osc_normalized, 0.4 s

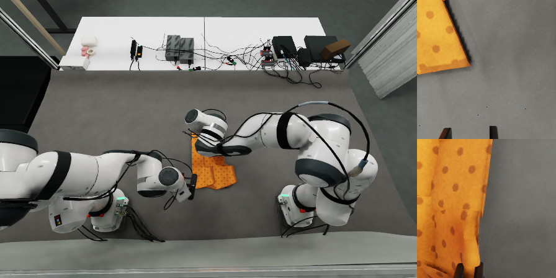R 289 -83 123, -4 -38 -93, 6 -93 37, 11. L 60 130 84, 0 0 -100, -99 17 0, 33. Camera -63 -5 1060, 39 -2 -92, -2 -100 2

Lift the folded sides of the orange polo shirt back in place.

[-0.004, 0.251, -0.125, -0.238, 0.001, -0.010, 0.99, 0.000, 0.000, 0.000, 0.000, 0.000, 0.000, 0.24]
